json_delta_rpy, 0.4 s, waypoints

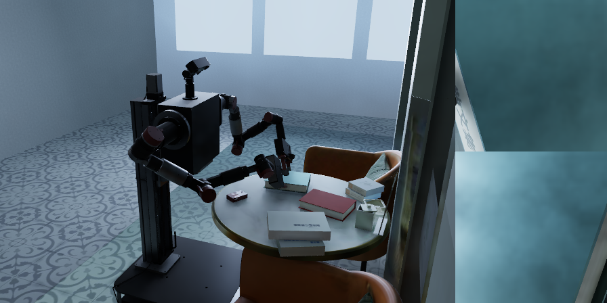R 427 236 69, 19 77 -61, 34 -63 -70, 70. L 415 353 69, 34 -59 -73, -16 -80 57, 70. Base. Head 0 52. Camera 872 -1632 909, -35 87 -34, 93 37 0

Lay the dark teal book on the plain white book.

{"right": {"position": {"x": 0.7, "y": 0.1, "z": 35.9}, "rotation": {"roll": -0.1, "pitch": -0.2, "yaw": -0.1}}, "left": {"position": {"x": 0.6, "y": -0.1, "z": 36.3}, "rotation": {"roll": 0.1, "pitch": -0.1, "yaw": 0.0}}, "head": {"pan": 0.1, "tilt": -0.1}}
